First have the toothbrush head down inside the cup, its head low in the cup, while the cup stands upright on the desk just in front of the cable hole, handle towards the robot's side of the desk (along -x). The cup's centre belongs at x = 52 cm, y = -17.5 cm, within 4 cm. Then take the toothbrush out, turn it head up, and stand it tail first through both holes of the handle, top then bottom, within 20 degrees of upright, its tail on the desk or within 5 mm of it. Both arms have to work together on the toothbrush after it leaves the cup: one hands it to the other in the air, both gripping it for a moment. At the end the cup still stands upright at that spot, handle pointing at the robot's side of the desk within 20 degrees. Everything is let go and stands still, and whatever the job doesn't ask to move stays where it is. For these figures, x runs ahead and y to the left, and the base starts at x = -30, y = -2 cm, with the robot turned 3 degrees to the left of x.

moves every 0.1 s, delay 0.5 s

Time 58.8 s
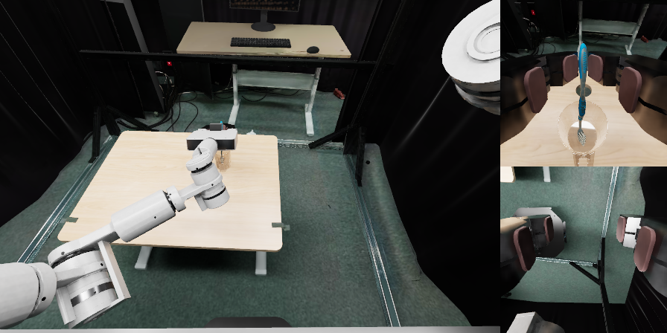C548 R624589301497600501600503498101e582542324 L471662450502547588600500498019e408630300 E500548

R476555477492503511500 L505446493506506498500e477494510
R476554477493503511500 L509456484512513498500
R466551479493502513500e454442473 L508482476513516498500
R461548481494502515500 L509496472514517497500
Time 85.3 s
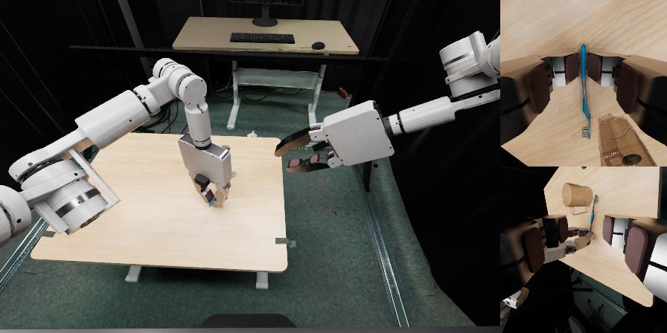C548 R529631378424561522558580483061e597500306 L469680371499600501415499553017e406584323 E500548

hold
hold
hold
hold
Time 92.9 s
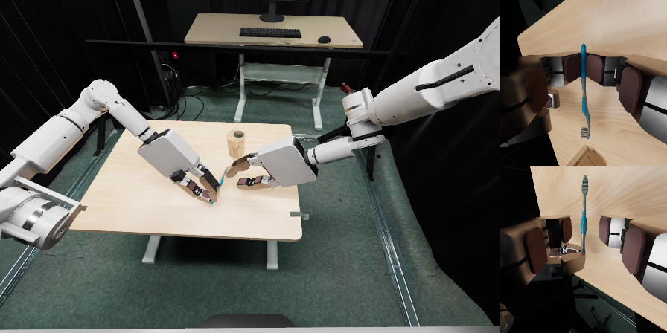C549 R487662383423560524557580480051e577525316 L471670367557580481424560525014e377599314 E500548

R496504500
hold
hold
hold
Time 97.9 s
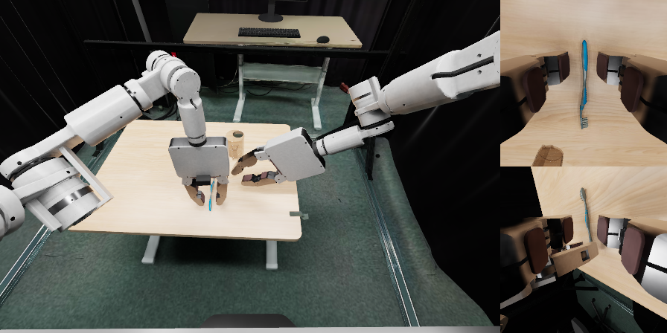C549 R493657382422560518557580480045e585523317 L466674368500600501400500499051e402582323 E500548

hold
hold
hold
hold
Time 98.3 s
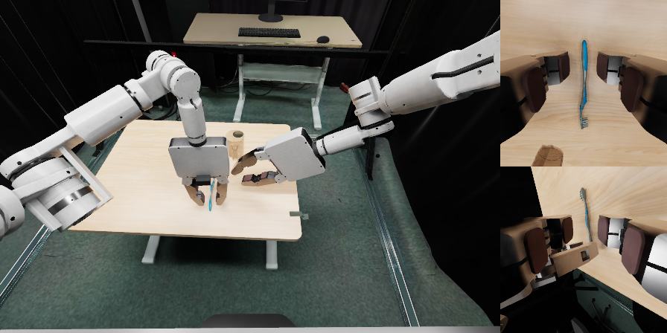C549 R493657383422560518557580480047e585523317 L466674368500600501400500499051e402582323 E500548

hold
L500502499
L500504499500499500500
L500506499500498500500
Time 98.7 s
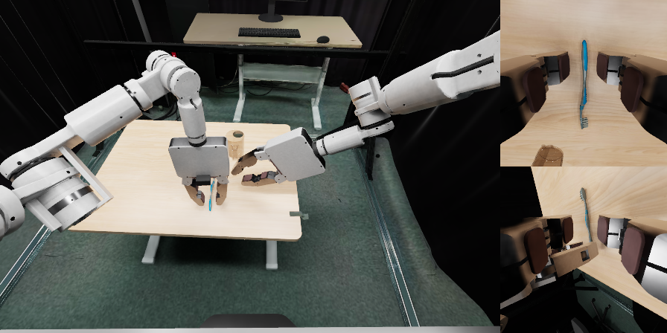C549 R493657383422560518557580480046e585523317 L466674368500600501400500499051e402582323 E500548

L499506499500498501500
L499505498
L500504498500499500500
L500504499
L500504500500498500500
L499504500
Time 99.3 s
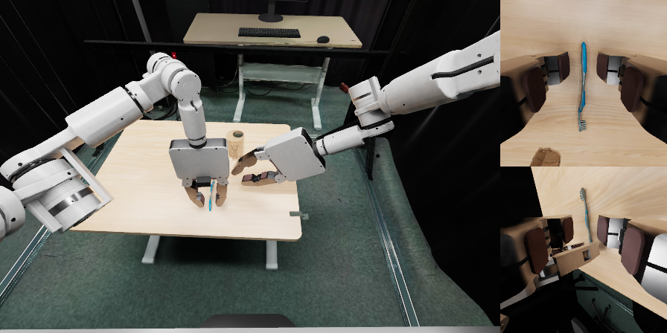C549 R493657383422560518557580480045e585523317 L466676367499600501400499497051e402583323 E500548

L500504499
L500503499
L500502500
hold
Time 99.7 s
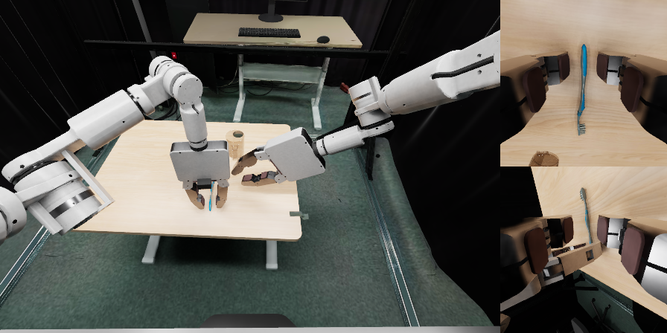C549 R493657383422560518557580480045e585523317 L466677367499600501400499495051e402584323 E500548

hold
hold
hold
L500501500500500500494
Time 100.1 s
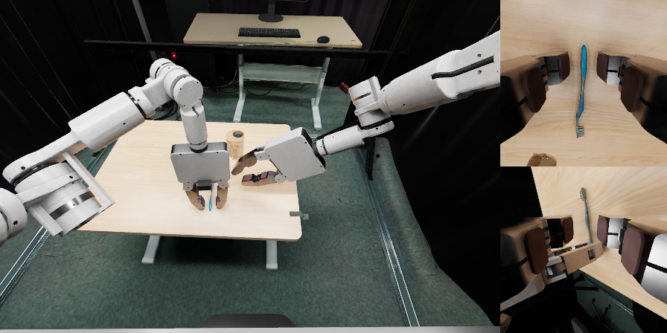C549 R493657383422560518557580480045e585523317 L466678366499600500400499494051e402585323 E500548

L500501500500500500494
L500501500500500500492
L500501500500500500492
L500502500500500500496
L500503500e501506498
L500503500500500500496e501506498
L501502499500500500494
L500502499500500500496
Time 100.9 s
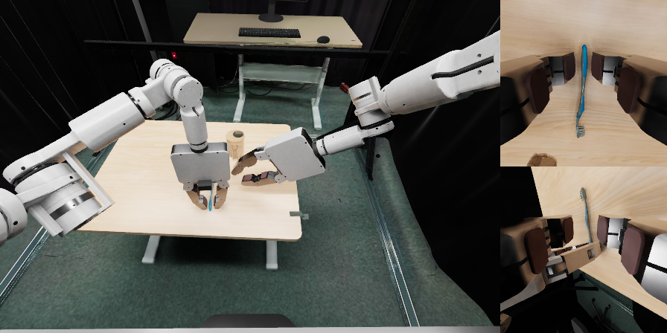C549 R493657383422560518557580480045e585523317 L466679366499600501400499494034e402585323 E500548

L499502500500500500494
L499502500500500500506
hold
hold
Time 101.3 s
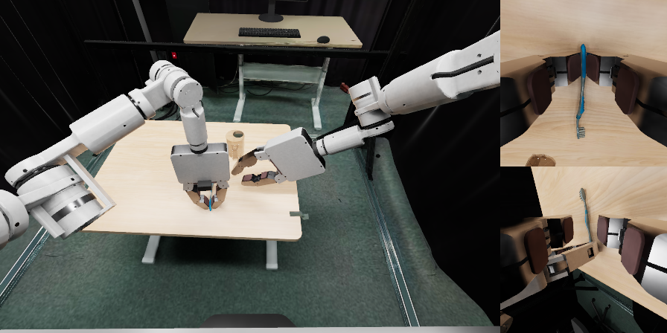C549 R493657383422560518557580480045e585523317 L466680367499600501400499494020e402586322 E500548

L500501500500500500506
hold
hold
hold
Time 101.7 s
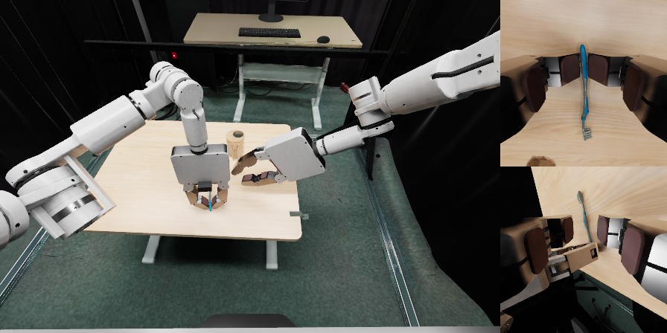C549 R493657383422560518557580480045e585523317 L466680366499600501400499494014e402587322 E500548

hold
hold
hold
hold
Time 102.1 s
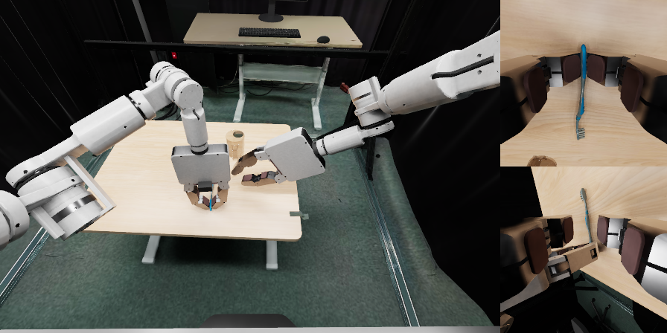C549 R493657383422560518557580480045e585523317 L466680366499600501400499494014e402587322 E500548

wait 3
R500500500500500500495 L500492500
R500500500500500500495 L500483500
L502483501499504493500
L504487501498508486500
R499501500 L502493501498508484500
R499502500501501500500 L502497501498508483500
R497503499502502500500 L502499501497508483500
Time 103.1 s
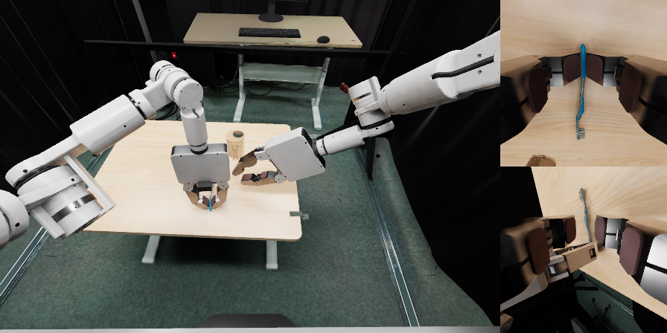C549 R493657383422560518557580480038e585523317 L466679367499600501400499494015e401587322 E500548

R496504498502503499500 L501499501497508484500
R494505498502503499500 L503499500497508484500e473509490
R493506498503503499500 L502499500497508483500e477507491
R493507497503504499500 L500499501498507485500
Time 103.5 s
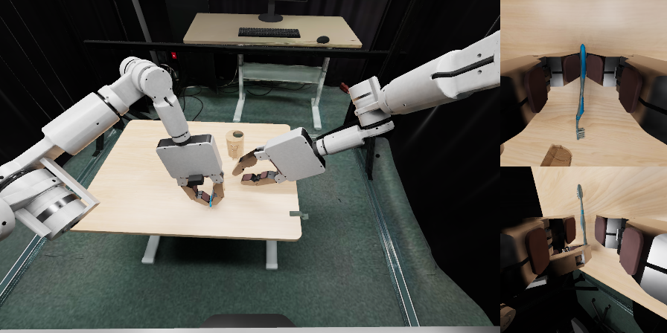C549 R493657382422560518557580480038e585523317 L468673367519598497402519506015e390590321 E500548

R493508497502504500500e506500502 L502499501498506487500
R493506497502504500500e507502502 L501500501498504491500
R494505499502504500500 L501500500498502494500
R495504498502502500500 L501499500499501497500
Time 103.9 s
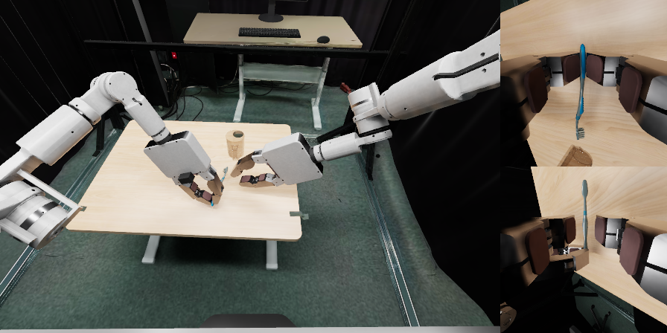C549 R491659382424560524557580481038e585522317 L470672366542590489412544519015e378595316 E500548

R497504498501502499500
R498503499
R498502499501501500500
hold
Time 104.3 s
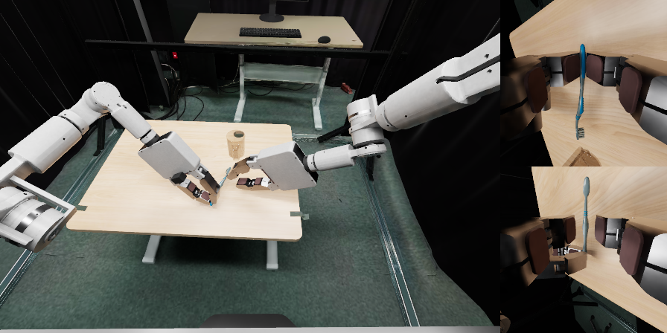C549 R488665381425559530557580482038e587525318 L471676366556581483422558523015e376601312 E500548

hold
hold
hold
hold
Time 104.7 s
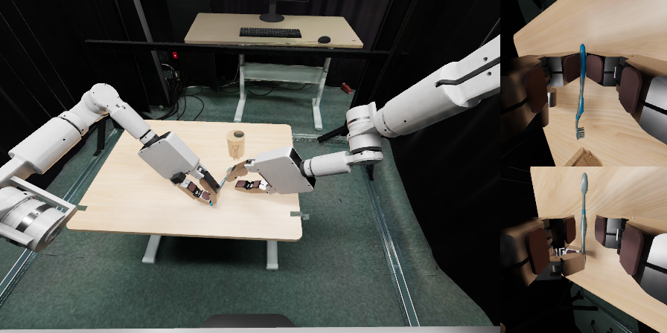C549 R487667381427560533557580482038e587525318 L471676366557580482423560523015e376601312 E500548

hold
R494505503
R489510506
R484514506
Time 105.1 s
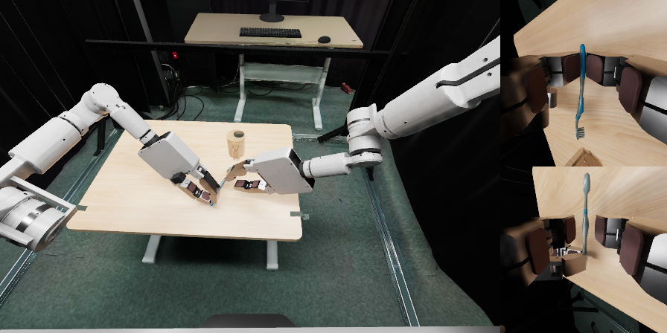C549 R487666381427559534557580482038e587526319 L471676366557580482423560523015e376601312 E500548

R480517508
R483514506
R488510503
R494505502
R498502500
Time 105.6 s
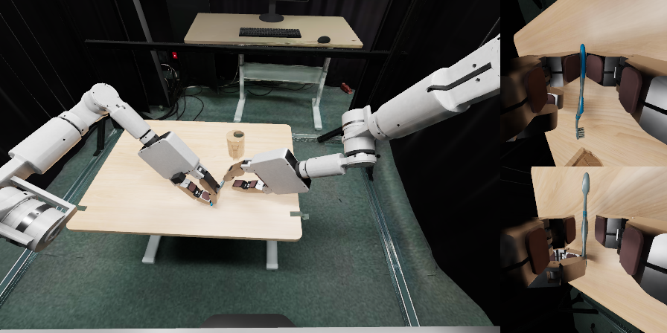C549 R484669383427559534557580482038e586529319 L471676366557580482423560523015e376601312 E500548

hold
hold
R499500501
R498501501
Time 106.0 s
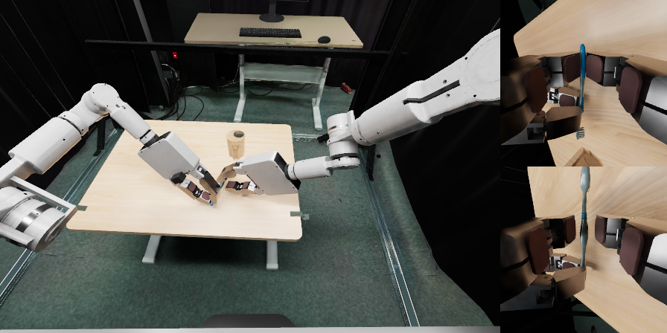C549 R478674385427559534557580482038e581535320 L471676366557580482423560523015e376601312 E500548

R498501501500500500496
R498501501
R498500500500500500496e507502503
Re509502503
R500500501500500500495
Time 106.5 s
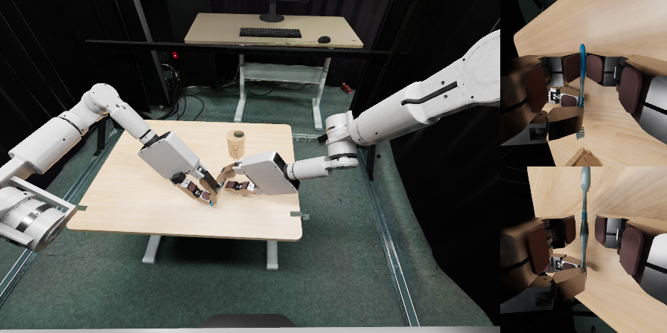C549 R478675385427559534557580482038e581535320 L471676366557580482423560523015e376601312 E500548

hold
hold
hold
hold
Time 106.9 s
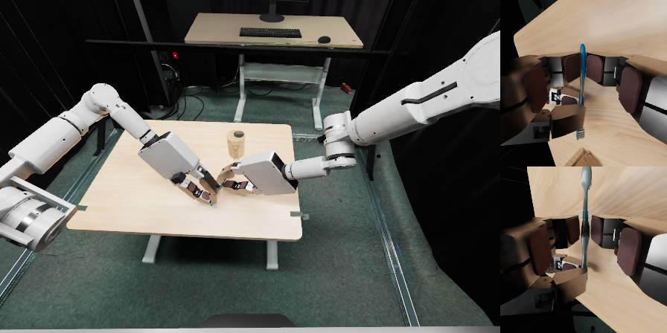C549 R477675386427559534557580482025e582536321 L471676366557580482423560523015e376601312 E500548

hold
hold
hold
R498501501
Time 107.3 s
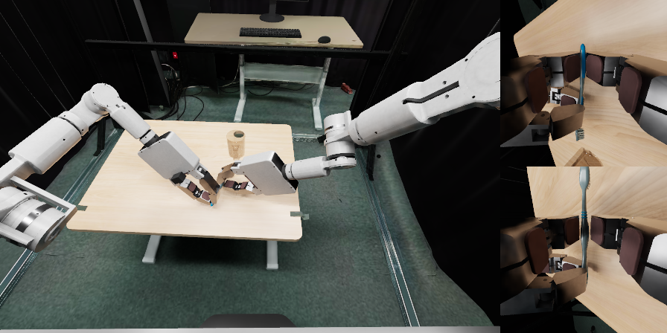C549 R477675385427559534557580482021e582536321 L471676366557580482423560523015e376601312 E500548

R497501502
R497502501
R498502501
R498502500500500500496e506504503
Re507504503
R499500501499500501505
R499501501
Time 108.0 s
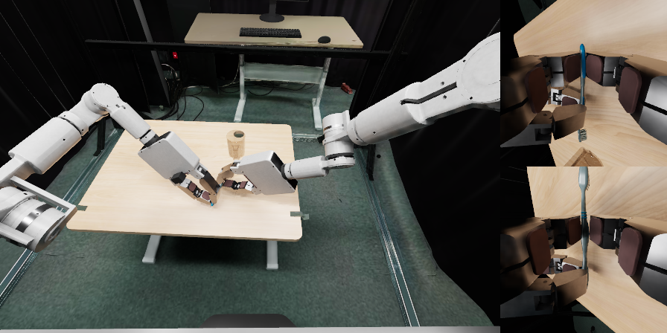C549 R476675386427559534557580482021e582536321 L471676366557580482423560523015e376601312 E500548

hold
R500501500500500500506
R500500500
hold
